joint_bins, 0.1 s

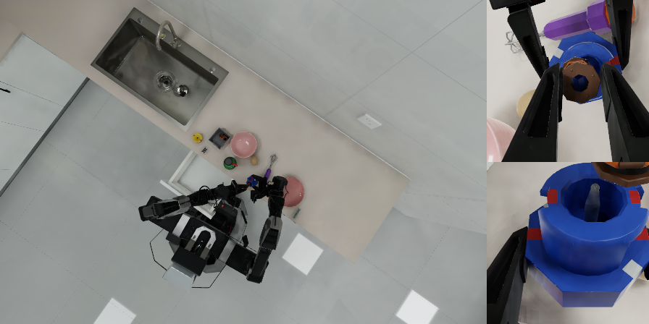R joints 18 141 -104 31 49 -107, 433 -83 63, 4 80 -60, 73 39 57, 58. L joints -48 124 -74 -22 -4 52, 381 -62 131, 56 -68 -48, -74 -14 -66, 20. Camera 422 -28 1478, 5 3 -100, 49 -87 0

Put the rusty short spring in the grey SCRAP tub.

128 128 128 128 128 128 48 128 128 127 130 128 128 0
